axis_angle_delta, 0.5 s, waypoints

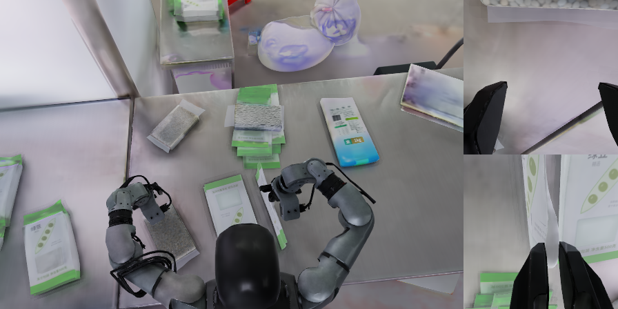R 270 -90 141, 0 22 -98, -16 96 22, 8. L 322 302 64, 26 5 -96, -48 87 -8, 65. Camera -17 29 1001, 46 0 -89, -5 -100 -2

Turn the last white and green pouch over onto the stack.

right position: -0.9 9.0 0.3; rotation: 0.93 0.13 0.35 7.6; gripper: 0.0
left rotation: 0.31 -0.86 0.41 0.1; gripper: 6.6
